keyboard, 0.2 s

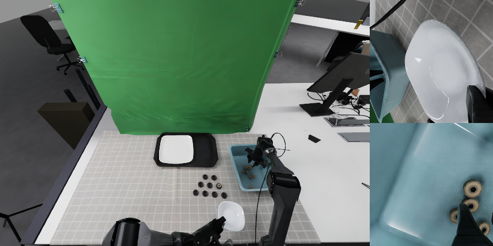R 408 869 482, 0 100 1, 52 1 -86, 28. L 157 840 155, 63 66 40, -55 75 -37, 3. Camera 923, -1 72 69, 100 2 0

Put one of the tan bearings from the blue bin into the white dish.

R> d2 f6 w1 k1 L> x3
